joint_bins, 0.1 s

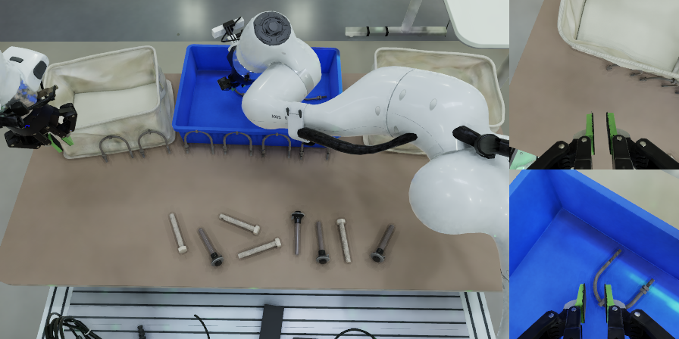R joints 14 51 28 -70 -35 143 20, 719 79 46, 42 27 -86, 54 -84 0, 25. L joints -20 -31 19 -143 12 124 -38, 438 412 188, 20 1 -98, 48 -87 9, 17. Camera -1 0 853, 49 3 -87, 2 -100 -2

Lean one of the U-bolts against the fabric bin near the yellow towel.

128 128 128 128 128 128 129 73 128 128 128 128 128 128 128 51
